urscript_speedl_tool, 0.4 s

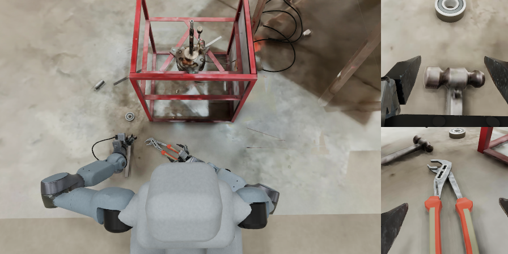R -105 1429 299, -75 44 50, 56 0 83, 101. L -403 1431 404, -5 70 72, 100 1 5, 70. Camera 1514, 1 95 31, 100 -1 0

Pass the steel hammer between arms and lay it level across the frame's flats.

speedl(in_tool([-0.004, -0.001, 0.002, 0.00, 0.00, 0.00]), a=5) # right
rq_move(0) # right
speedl(in_tool([-0.087, -0.005, -0.106, -0.08, -0.09, 0.05]), a=5) # left
rq_move(79) # left
